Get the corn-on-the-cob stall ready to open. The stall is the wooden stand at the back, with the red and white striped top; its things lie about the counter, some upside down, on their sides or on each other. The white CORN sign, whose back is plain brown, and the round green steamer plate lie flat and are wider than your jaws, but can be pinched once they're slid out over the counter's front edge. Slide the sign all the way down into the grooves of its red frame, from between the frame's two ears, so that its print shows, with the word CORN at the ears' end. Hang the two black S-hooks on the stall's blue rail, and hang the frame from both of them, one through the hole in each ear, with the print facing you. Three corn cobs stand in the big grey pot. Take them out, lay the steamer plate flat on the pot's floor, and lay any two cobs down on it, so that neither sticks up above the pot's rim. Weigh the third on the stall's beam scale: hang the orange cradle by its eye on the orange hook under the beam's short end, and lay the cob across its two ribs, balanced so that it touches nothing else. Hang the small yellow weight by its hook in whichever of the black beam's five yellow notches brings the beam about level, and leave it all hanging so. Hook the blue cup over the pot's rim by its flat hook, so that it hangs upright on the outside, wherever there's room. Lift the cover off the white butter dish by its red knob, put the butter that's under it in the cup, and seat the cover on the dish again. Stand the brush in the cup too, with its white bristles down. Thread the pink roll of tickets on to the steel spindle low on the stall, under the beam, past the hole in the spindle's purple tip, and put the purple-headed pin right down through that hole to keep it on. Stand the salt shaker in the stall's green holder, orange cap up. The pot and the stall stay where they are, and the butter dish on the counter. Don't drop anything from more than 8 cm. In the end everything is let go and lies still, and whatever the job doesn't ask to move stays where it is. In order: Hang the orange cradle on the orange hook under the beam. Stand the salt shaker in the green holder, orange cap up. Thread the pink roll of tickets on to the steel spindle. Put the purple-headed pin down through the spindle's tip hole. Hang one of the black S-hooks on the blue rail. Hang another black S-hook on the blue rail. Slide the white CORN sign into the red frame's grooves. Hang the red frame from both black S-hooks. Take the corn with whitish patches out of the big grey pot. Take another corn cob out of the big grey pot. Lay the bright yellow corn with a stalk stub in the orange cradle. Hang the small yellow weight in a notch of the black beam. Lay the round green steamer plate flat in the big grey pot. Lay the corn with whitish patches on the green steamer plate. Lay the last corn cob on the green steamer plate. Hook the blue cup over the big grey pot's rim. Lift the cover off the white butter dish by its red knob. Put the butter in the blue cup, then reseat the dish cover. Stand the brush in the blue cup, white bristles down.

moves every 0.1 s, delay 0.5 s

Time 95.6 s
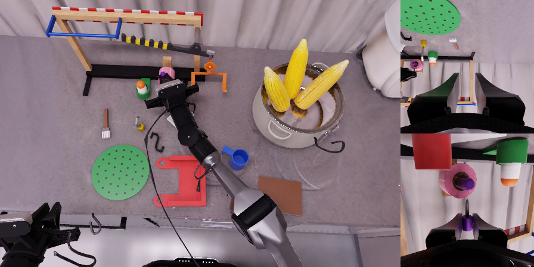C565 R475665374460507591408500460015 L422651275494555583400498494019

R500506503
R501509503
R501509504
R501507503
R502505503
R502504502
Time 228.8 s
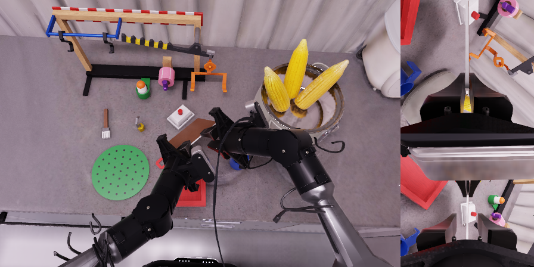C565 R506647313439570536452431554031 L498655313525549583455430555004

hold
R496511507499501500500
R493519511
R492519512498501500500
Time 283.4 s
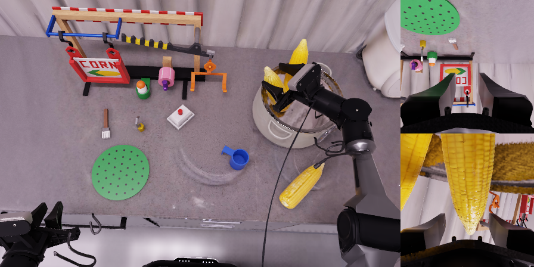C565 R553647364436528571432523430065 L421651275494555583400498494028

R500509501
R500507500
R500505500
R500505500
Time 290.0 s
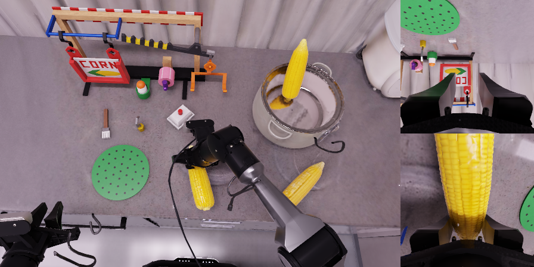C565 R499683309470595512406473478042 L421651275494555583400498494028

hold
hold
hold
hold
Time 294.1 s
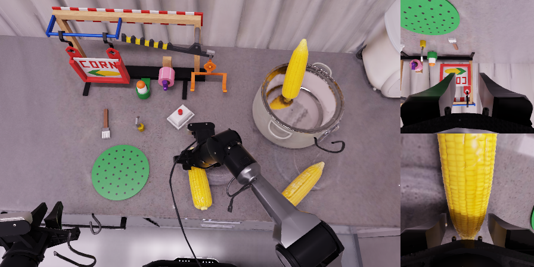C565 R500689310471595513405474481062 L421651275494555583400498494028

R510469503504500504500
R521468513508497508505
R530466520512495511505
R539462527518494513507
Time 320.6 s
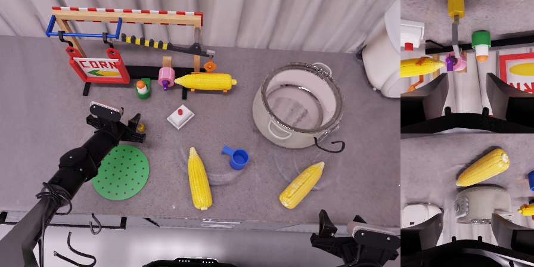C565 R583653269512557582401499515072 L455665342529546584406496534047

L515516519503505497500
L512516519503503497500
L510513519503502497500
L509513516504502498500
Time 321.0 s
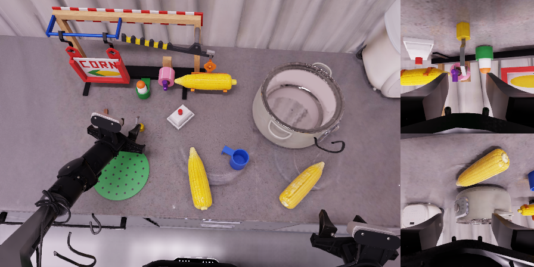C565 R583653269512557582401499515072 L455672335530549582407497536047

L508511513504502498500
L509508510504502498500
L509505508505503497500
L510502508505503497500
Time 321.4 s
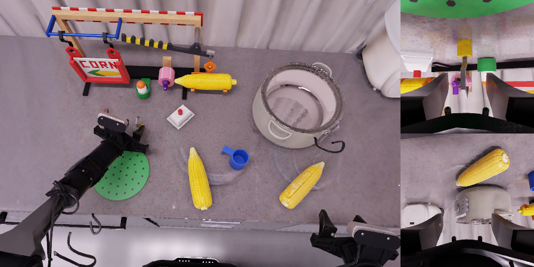C565 R583653269512557582401499515072 L456680339531550581407498537047

L511498507505503497500
L509499506505503497500
L510499506505503497500
L510500505505503497500
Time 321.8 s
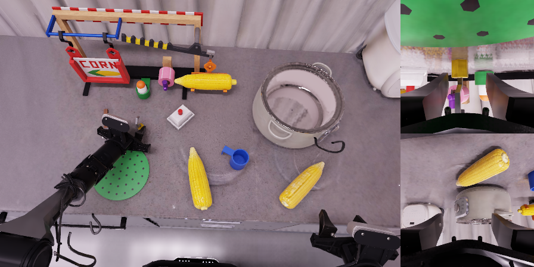C565 R583653269512557582401499515072 L456687342529552580407497536047

L510498505504503497500
L510497504504503497500
L509498504504503497500
L509498504504503497500
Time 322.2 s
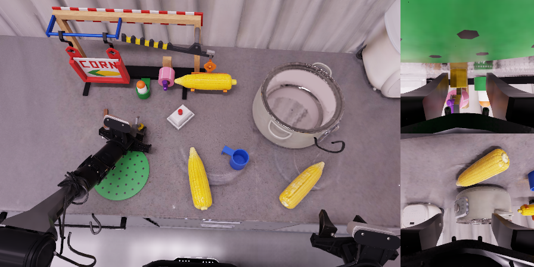C565 R583653269512557582401499515072 L456690343529552580407497536047

L509498503504503498500
L508498503503503498500
L508498503503503498500
L509498503503503498500
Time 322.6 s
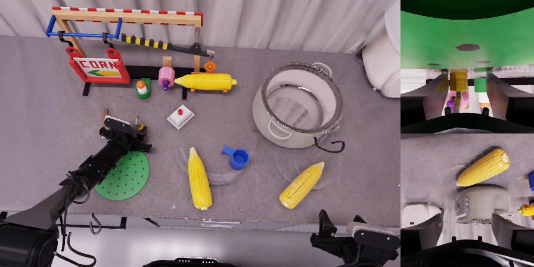C565 R583653269512557582401499515072 L456690343529551581407497536047

L508498502503503498500
L506498501502502499500
L504498501
L503498500501501500460
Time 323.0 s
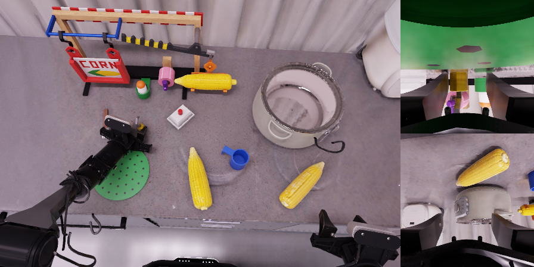C565 R583653269512557582401499515072 L456690343530551581407497536047

L502498500501500500460
L501499500500500500468
L499499501500500500480
L499499501500499499480
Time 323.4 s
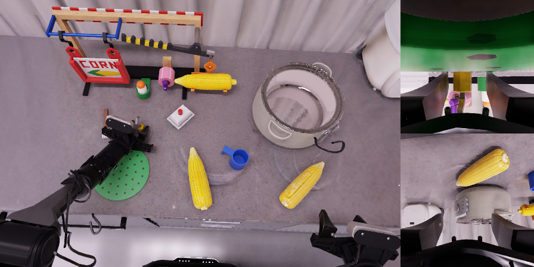C565 R583653269512557582401499515072 L457690344532549581407498537047

L499499500500499500480
hold
hold
hold
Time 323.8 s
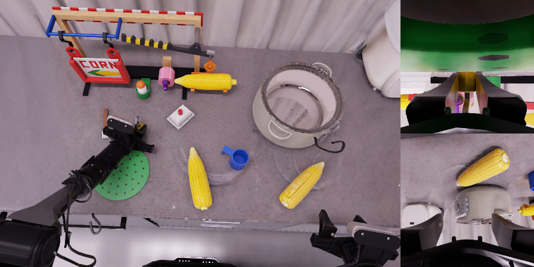C565 R583653269512557582401499515072 L458690344533548581408498538021

hold
L500494500
L500489500
L500481500
L500473500
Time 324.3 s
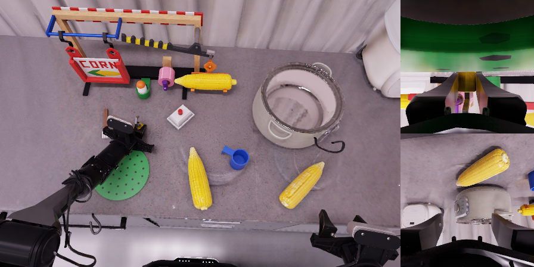C565 R583653269512557582401499515072 L458690344533548581408498538021

L501465505
L501460510504499501490
L501453519506495502490
L501448525507493504490
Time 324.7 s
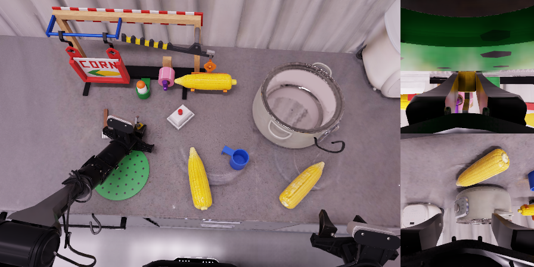C565 R583653269512557582401499515072 L458690343532550581407498538021

L504438530506491503490
L507430532506490502490
L507430531503491500490
L507436529501493498490
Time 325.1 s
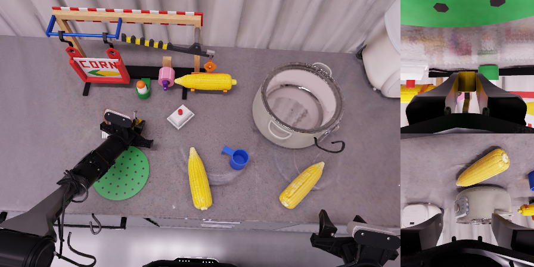C565 R583653269512557582401499515072 L458682345531550581407497537021

L503450527498497498490
L500458526497499498490
L499461524498503499490
L498461522499506498490
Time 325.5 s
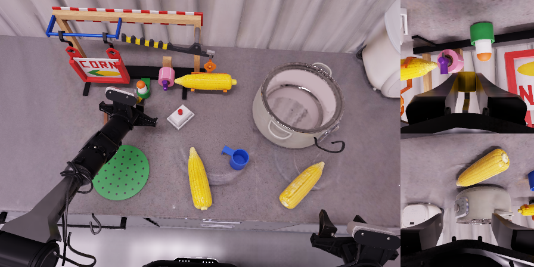C565 R583653269512557582401499515072 L461661358519544588404491526021

L496467516501505499490
L496473510502504499490
L495479505503501500490
L495481501504500500490
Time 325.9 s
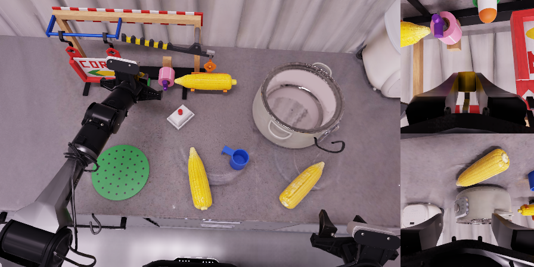C565 R583653269512557582401499515072 L465651366519548586403496524021

L495481500504499500490
L495480499505499500490
L495479499505499499490
L495480499505499500490
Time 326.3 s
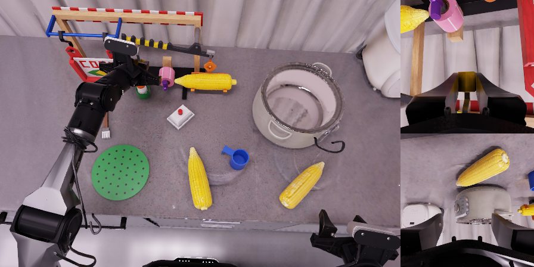C565 R583653269512557582401499515072 L465646372525551582404499529021

L495481499505499500490
L496482499504499499490
L497484499504500500490
L498489500
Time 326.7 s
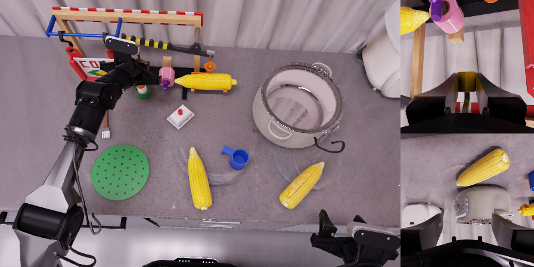C565 R583653269512557582401499515072 L465647372525552582405499530021

L498496501
hold
hold
hold
hold
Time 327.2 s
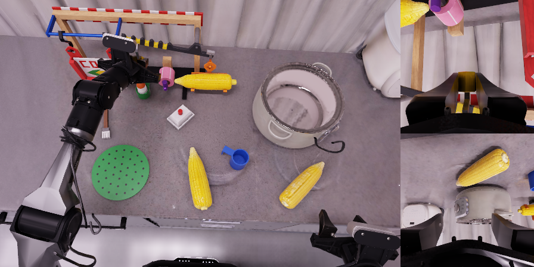C565 R583653269512557582401499515072 L465642372525549584405498530021

hold
L501501503500500499490
L501501506
L501501507501500499490
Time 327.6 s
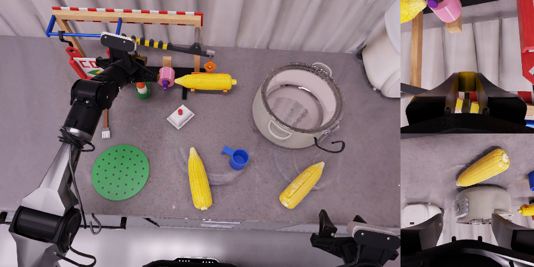C565 R583653269512557582401499515072 L464642372525548584405498530021

L500505506
L500508505
L500508504
L501507503
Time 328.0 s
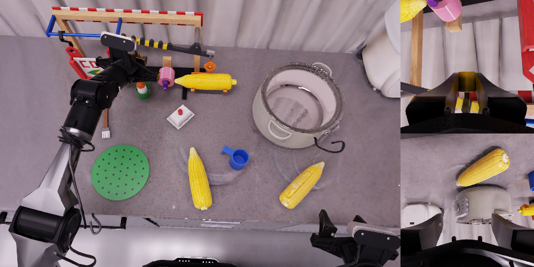C565 R583653269512557582401499515072 L464640373525547585405498530021

L501506502
L501506502
L501506501
L501507501
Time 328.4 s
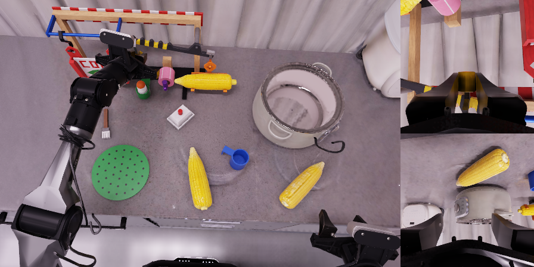C565 R583653269512557582401499515072 L464640374525546585404498530021

L501505503
L500503506
L500501506
L500501506
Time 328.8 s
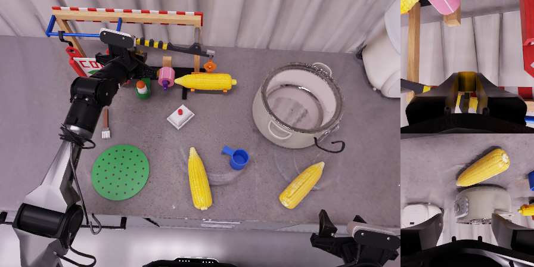C565 R583653269512557582401499515072 L464640375525546585404498530021

L500501506
L499500505
L499501505
L499502506
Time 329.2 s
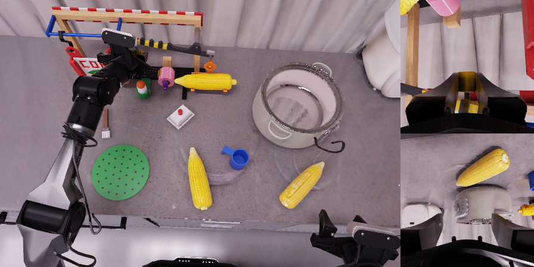C565 R583653269512557582401499515072 L465641376526546585405498530021

L499502504
L499504502
L498505501
L498504500
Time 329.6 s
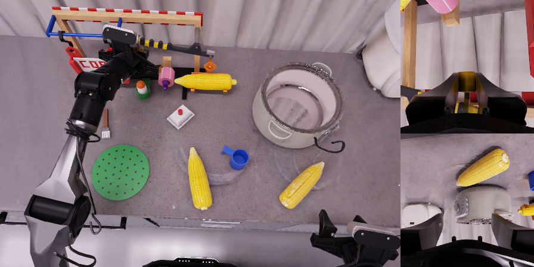C565 R583653269512557582401499515072 L465642379526546585405498530021

L499506500
L499508500
L500505500
L500503499
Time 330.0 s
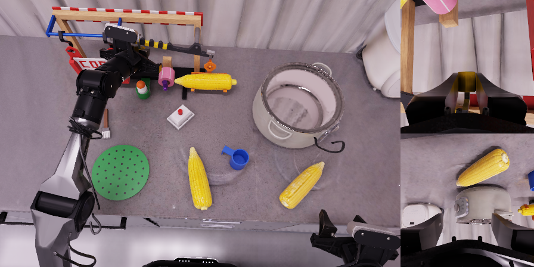C565 R583653269512557582401499515072 L465643381526547585405498530021

L499503499
L499503498
L499504498
L500504498
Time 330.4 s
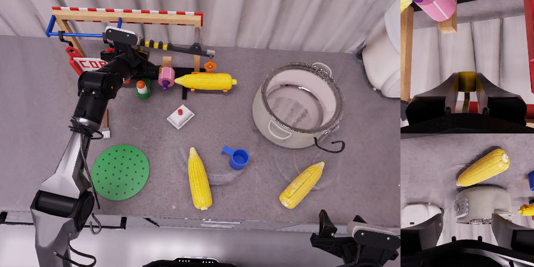C565 R583653269512557582401499515072 L464646381525548584404498530021

L500503498
L500503498
L499504498
L499503498
